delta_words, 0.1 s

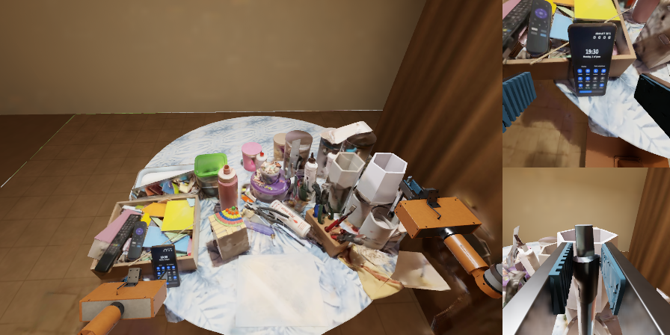R 461 522 482, -8 3 100, 100 0 8, 22. L -299 682 282, -3 70 71, 100 0 5, 88. Base. Camera 852, -1 68 73, 100 1 0

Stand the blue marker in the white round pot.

R right 3 down 3 near 1 tipright 1 close 22 L right 0 B500500500
